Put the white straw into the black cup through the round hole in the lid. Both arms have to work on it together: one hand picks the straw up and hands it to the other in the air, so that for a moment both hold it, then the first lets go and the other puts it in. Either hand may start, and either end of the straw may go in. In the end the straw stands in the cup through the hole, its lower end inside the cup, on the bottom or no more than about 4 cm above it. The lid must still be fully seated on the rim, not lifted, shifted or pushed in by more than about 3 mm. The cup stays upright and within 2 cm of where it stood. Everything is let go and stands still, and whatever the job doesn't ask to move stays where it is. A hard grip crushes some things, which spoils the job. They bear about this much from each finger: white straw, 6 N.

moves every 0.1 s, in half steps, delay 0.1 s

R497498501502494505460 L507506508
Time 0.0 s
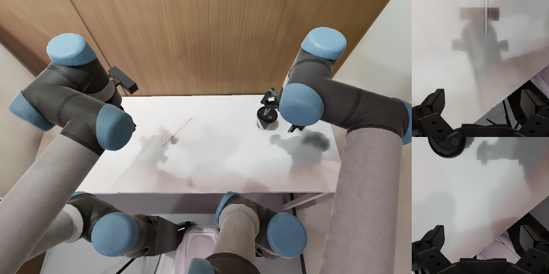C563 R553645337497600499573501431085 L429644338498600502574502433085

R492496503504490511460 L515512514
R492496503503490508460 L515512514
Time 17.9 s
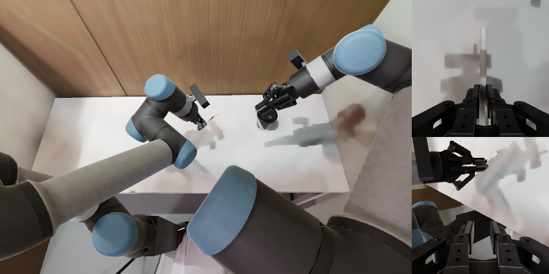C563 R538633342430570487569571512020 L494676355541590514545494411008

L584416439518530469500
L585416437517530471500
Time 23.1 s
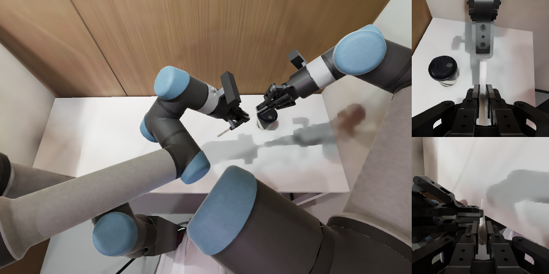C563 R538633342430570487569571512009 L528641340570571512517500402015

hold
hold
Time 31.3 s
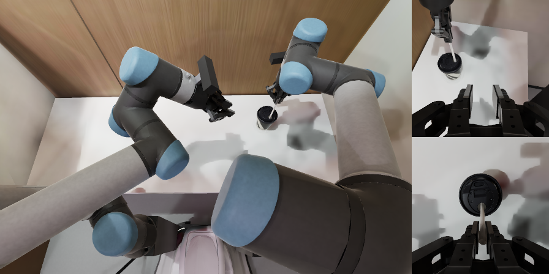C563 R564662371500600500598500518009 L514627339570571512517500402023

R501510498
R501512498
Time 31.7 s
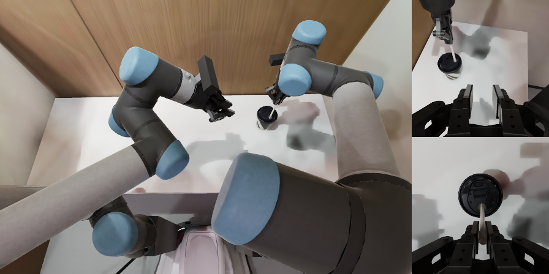C563 R564664371500600500598500518009 L514627339570571512517500402023

R500508500
R501508498
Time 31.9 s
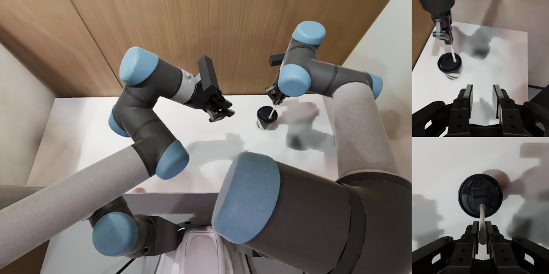C563 R564664371500600500598500518009 L514627339570571512517500402023

R501508498
R501508498
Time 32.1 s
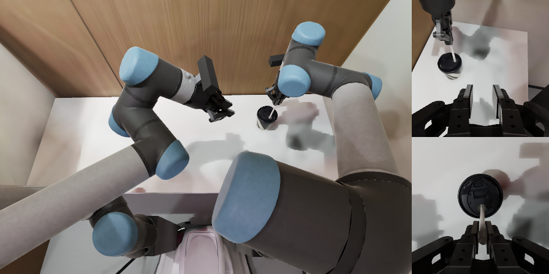C563 R564665371500600500598500518009 L514627339570571512517500402023

R500508500
R500508500
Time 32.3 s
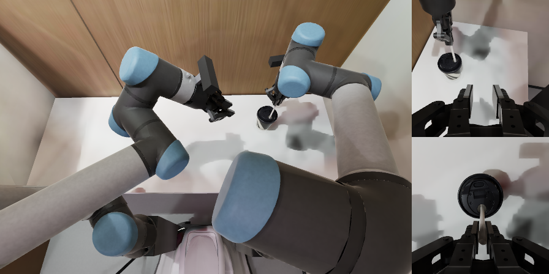C563 R564665371500600500598500518009 L514627339570571512517500402023

R500508500
R501508498
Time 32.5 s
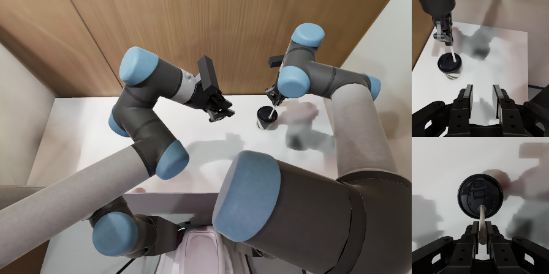C563 R564666371500600500598500518009 L514627339570571512517500402023

R501508498
R501508498
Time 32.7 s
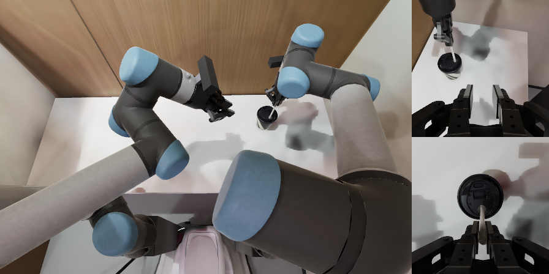C563 R564666371500600500598500518009 L514627339570571512517500402023

R500508500
R500506500
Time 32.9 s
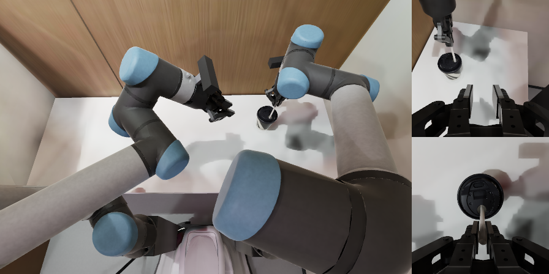C563 R564667371500600500598500518009 L514627339570571512517500402023

hold
hold
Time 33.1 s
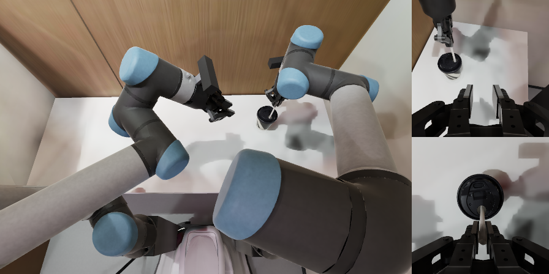C563 R564667371500600500598500518009 L514627339570571512517500402023

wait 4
R501500498500502500534
R500500500500502500534
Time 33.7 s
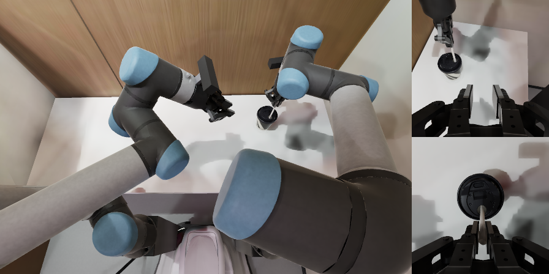C563 R564667371500600500598500518009 L514627339570571512517500402023

R500500500500500500533
R500498500500500500521
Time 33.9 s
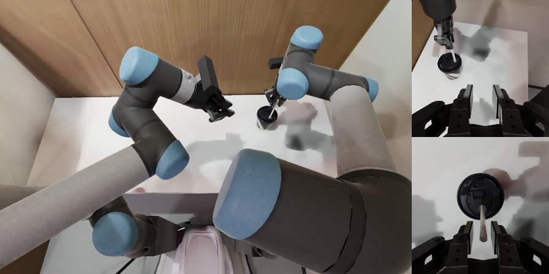C563 R564668371500600500599500517028 L514627339570571512517500402023

R502498501500500500508
hold
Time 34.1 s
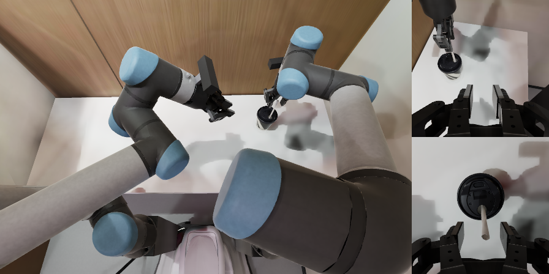C563 R564668371500600500599500517043 L514627339570571512517500402023

hold
R500496500
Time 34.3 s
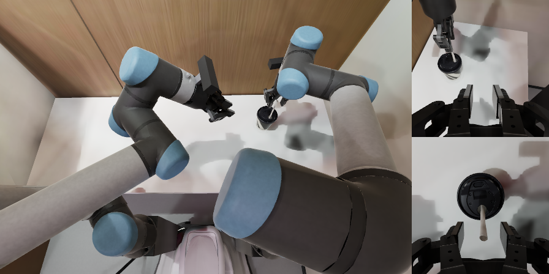C563 R564668371500600499599500517042 L514627339570571512517500402023

R500496500
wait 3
R500474500
R500454500
R501420494
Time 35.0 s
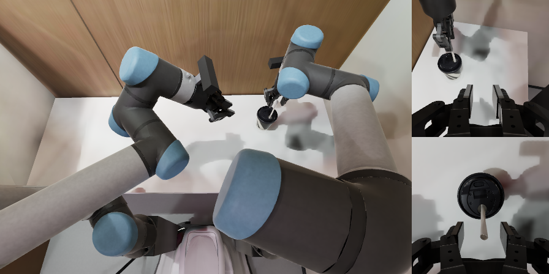C563 R564666371500600499599501517042 L514627339570571512517500402023

R501404485
R500398464
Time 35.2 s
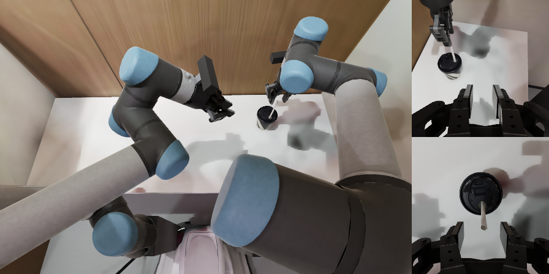C563 R564659370500600499599501517042 L514627339570571512517500402023

R501408449
R502444461
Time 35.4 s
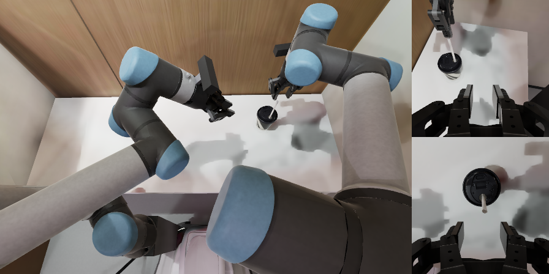C563 R564650367500600499599501517042 L514627339570571512517500402023

R502474483
hold
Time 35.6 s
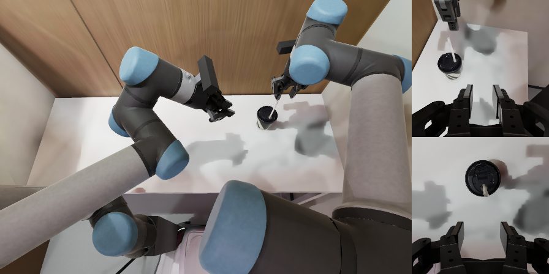C563 R564645364500600499599500517042 L514627339570571512517500402023

hold
hold
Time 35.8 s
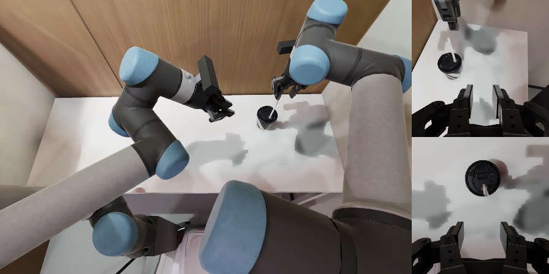C563 R564645364500600499599500517042 L514627339570571512517500402023

hold
hold
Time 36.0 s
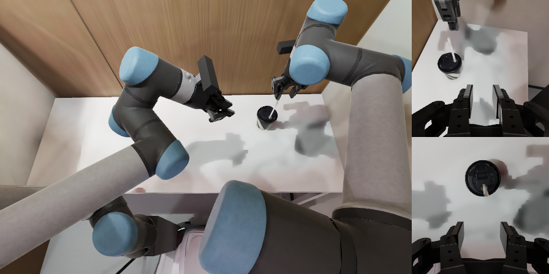C563 R564645364500600499599500517042 L514627339570571512517500402023

hold
hold
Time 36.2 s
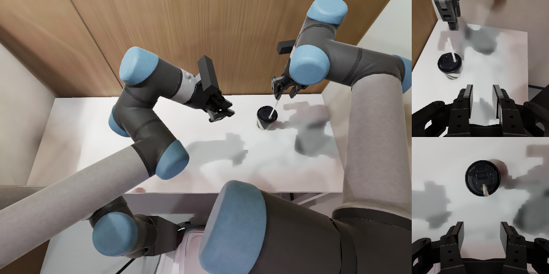C563 R564645364500600499599500517042 L514627339570571512517500402023

hold
hold
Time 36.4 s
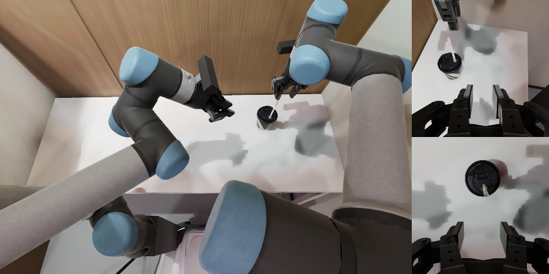C563 R564645364500600499599500517042 L514627339570571512517500402023

hold
hold
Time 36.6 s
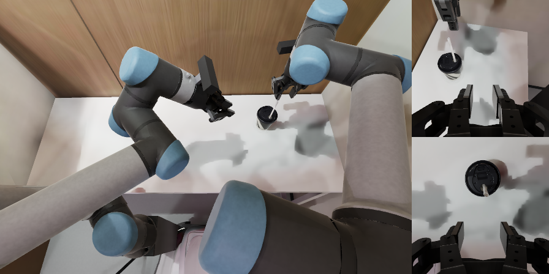C563 R564645364500600500599500517042 L514627339570571512517500402023

hold
hold
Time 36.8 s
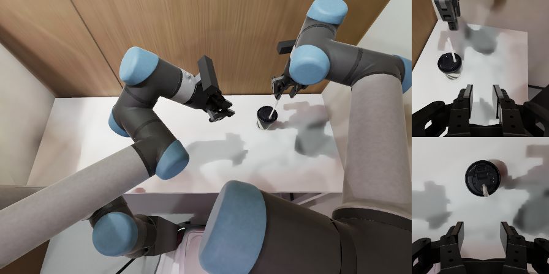C563 R564645364500600500599500517042 L514627339570571512517500402023

done
